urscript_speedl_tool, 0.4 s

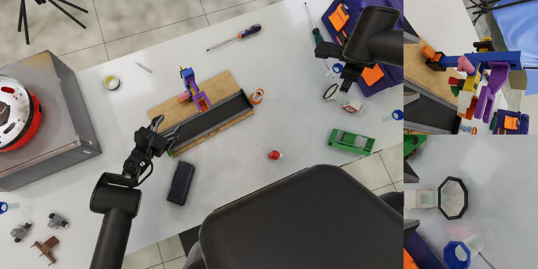R 524 780 333, 32 93 -20, 53 0 85, 46. L -108 765 187, 47 41 78, 86 -1 -51, 59. Camera 893, 0 98 19, 100 0 0

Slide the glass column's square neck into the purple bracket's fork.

speedl(in_tool([-0.002, 0.001, 0.002, -0.01, -0.02, 0.01]), a=5) # right
rq_move(143) # right
speedl(in_tool([0.000, 0.000, 0.000, 0.00, 0.00, 0.00]), a=5) # left
rq_move(111) # left
